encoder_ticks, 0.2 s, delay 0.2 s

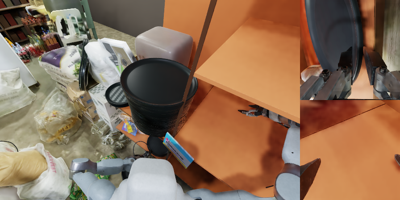R joints -73 -33 31 50 89 -27 -75, 537 -575 605, 69 42 -59, 49 -87 -5, 101. L joints 20 -40 64 -108 32 28 8, 433 13 16, 61 -52 -60, -46 38 -80, 16. Camera -70 2 1305, 67 4 -74, 7 -100 1
1214,1669,2398,2614,3056,1740,1192,101,2276,1589,2778,816,2407,2369,2142,16

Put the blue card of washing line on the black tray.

1214,1669,2398,2614,3056,1740,1192,101,2275,1611,2780,790,2412,2375,2145,16
